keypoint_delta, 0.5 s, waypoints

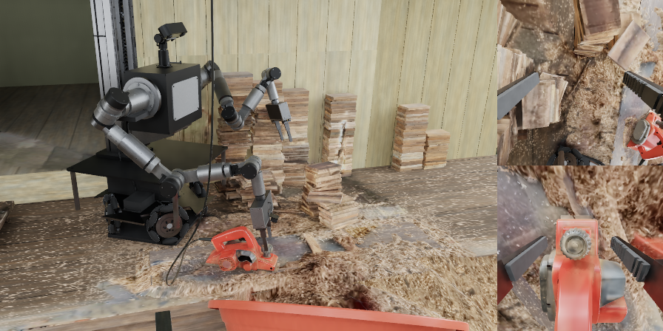R 71 838 1481, 17 98 -4, -23 0 -97, 72. L 177 622 2080, 30 95 -11, 33 -21 -92, 92. Camera 951, 0 34 94, 100 0 0

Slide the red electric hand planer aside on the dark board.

R498529504495500486501500513 L500500500500500500500500500
